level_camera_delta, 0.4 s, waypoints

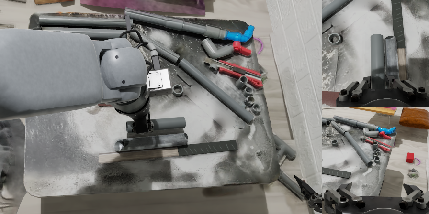R 504 742 190, -30 59 75, 93 1 36, 97. L 154 817 293, 35 93 6, 17 0 -99, 26. Camera 863, 20 90 38, 98 -22 0

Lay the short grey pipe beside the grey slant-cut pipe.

L500507501501500500494
